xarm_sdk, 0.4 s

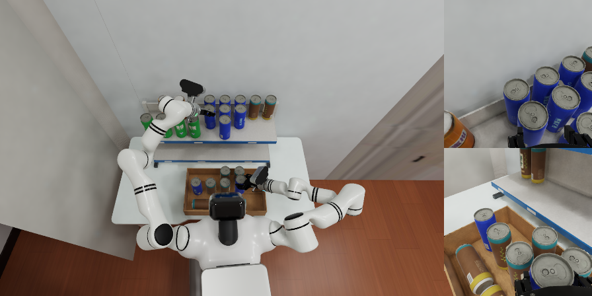R 320 -95 184, 43 59 -68, 78 -62 -5, 56. L 549 68 485, 57 -32 -75, -49 -87 0, 61. Camera -150 29 1319, 51 -2 -86, -5 -100 0
right.set_servo_cartesian([319.6, -94.9, 183.7, -176.1, -47.1, 48.5])
right.set_gripper_position(771)
left.set_servo_cartesian([549.3, 67.8, 484.5, 179.9, -41.0, -29.3])
left.set_gripper_position(839)

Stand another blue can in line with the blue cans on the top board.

right.set_servo_cartesian([326.7, -91.1, 236.6, -173.4, -43.6, 46.7])
right.set_gripper_position(202)
left.set_servo_cartesian([491.4, 68.5, 485.9, 179.8, -45.7, -34.0])
left.set_gripper_position(850)
